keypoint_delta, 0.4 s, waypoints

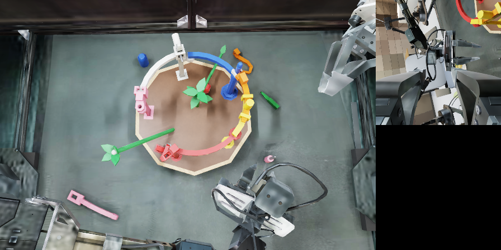R 201 407 148, -58 43 -69, 24 90 36, 34. L 147 611 33, 41 55 73, -87 -1 50, 30. Camera 718, -1 98 22, 100 1 0

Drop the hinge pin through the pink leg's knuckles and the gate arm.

R502493498499494498498502503 L513522498501492507508491502
